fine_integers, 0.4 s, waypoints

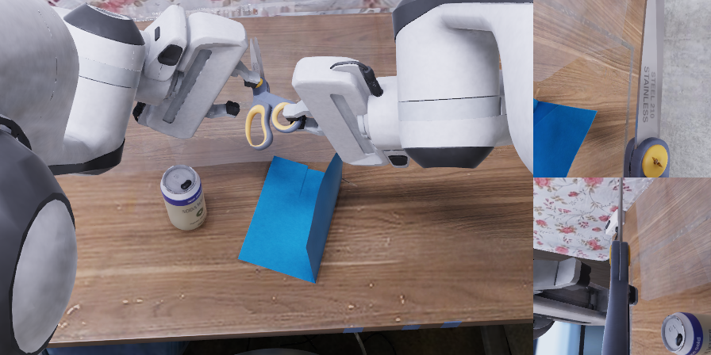R 464 -67 294, 35 85 -40, 0 -43 -90, 10. L 527 3 276, 1 -88 -48, 6 -48 88, 49. Camera 9 17 863, 54 -5 -84, -10 -100 0
46365,-6735,29350,-19863,2241,-3633,1022,52653,301,27605,20697,633,-271,4879

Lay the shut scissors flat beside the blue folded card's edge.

46926,-6902,28953,-21672,1998,-3869,0,53944,-1999,26897,22746,-373,-1786,4886
